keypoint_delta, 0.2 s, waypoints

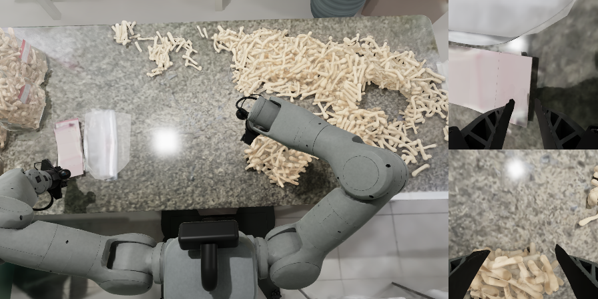R 101 949 308, -10 98 17, 47 -10 88, 82. L -625 1029 136, -9 97 25, 32 26 -91, 28. Camera 1082, 0 97 23, 100 0 0

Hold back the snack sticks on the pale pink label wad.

R500500500498501496502500504 L501485496502501496499499504
